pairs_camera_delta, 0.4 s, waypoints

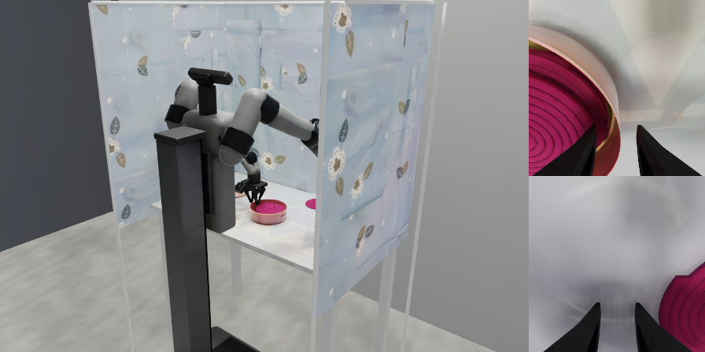R 407 210 1869, 0 95 32, 46 -29 84, 27. L -43 111 2012, 1 94 34, -76 -21 61, 31. Camera 852, 0 -94 -34

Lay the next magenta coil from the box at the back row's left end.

R: position x=-5 y=-79 z=+25 rotation rx=+0.8 ry=-7.8 rz=-3.0 grip=+3 | L: position x=+0 y=+1 z=+0 rotation rx=-0.3 ry=-0.2 rz=+0.2 grip=+56
